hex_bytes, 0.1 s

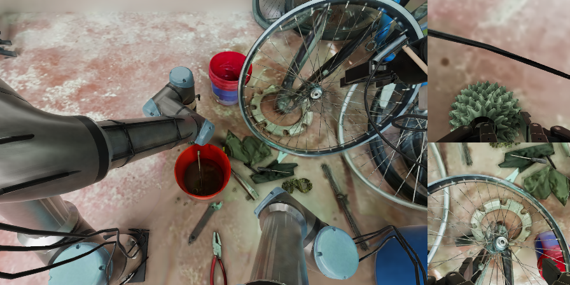R 372 327 333, -2 88 47, -100 0 -4, 88. L -86 726 436, 0 100 1, -32 0 95, 36. Camera 743, 3 89 45, 100 -3 0

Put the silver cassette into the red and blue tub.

8008008008008008000007FB8007CC7F88157FBFF3
